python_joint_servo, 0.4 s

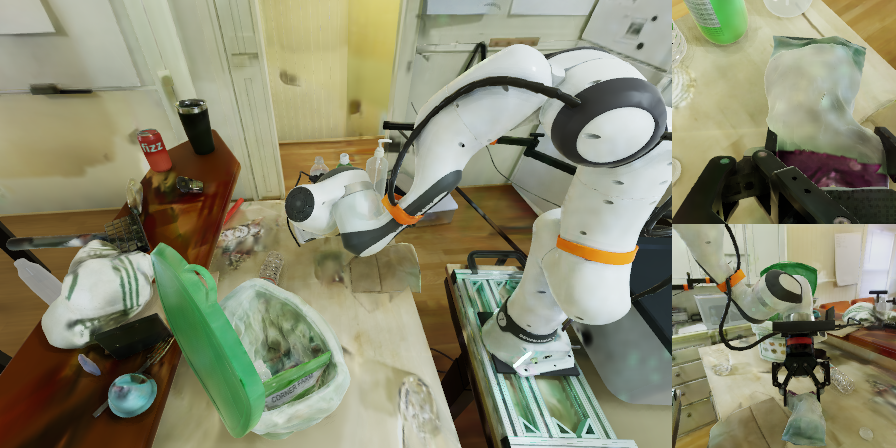R joints -10 9 -3 -128 -45 116 -45, 439 -247 95, -30 -60 -74, -88 48 -4, 72. Camera 455 408 727, 2 -73 -68, -100 -3 0
arm.servo_j([-0.171, 0.149, -0.049, -2.239, -0.793, 2.027, -0.790])
arm.gripper.move(0.072)

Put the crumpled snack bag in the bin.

arm.servo_j([-0.168, 0.132, -0.044, -2.225, -0.756, 1.973, -0.838])
arm.gripper.move(0.033)
